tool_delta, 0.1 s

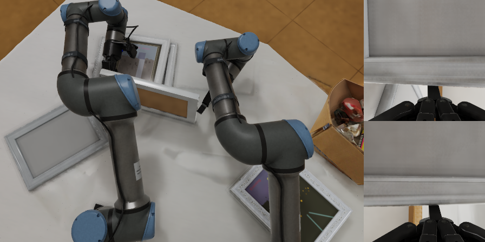R 73 1016 378, -59 16 -79, 5 99 16, 0. L -295 1015 487, -11 17 -98, -6 -98 -17, 1. Camera 1148, 0 95 31, 100 0 0

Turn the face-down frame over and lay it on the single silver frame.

R503494499500501499501 L503505500500500500499
